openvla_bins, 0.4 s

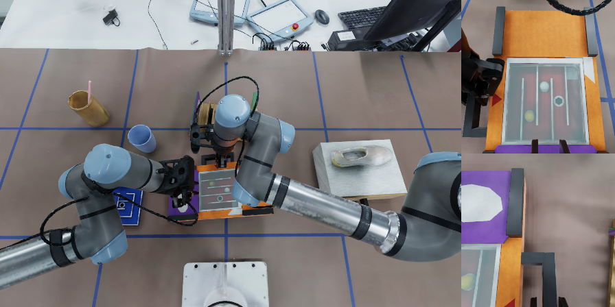R -42 10 810, -15 36 92, -6 -93 35, 27. L -113 107 712, 44 29 85, 6 94 -35, 27. Camera 820, 2 -35 -94

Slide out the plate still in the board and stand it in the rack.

128 129 130 128 128 128 72 128 128 128 128 128 128 80
